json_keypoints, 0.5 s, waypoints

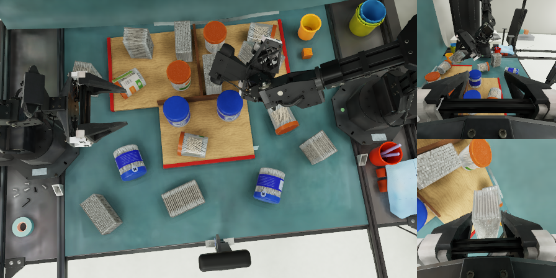R 129 -138 162, 72 -5 -69, 62 -39 68, 45. L -7 181 284, -3 -100 -8, -100 2 4, 66. Camera -236 12 930, 21 -1 -98, -10 -99 -1
{"right": {"points": [41.8, -132.3, 244.6, 108.5, -125.8, 139.9, 148.9, -151.2, 184.3]}, "left": {"points": [-4.1, 301.0, 293.2, -50.4, 182.5, 285.5, 35.8, 180.5, 281.7]}}

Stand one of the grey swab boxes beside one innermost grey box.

{"right": {"points": [51.4, -107.1, 272.1, 107.7, -112.0, 164.0, 141.4, -102.0, 189.9]}, "left": {"points": [-4.1, 301.1, 293.4, -50.4, 182.5, 285.7, 35.8, 180.5, 281.9]}}
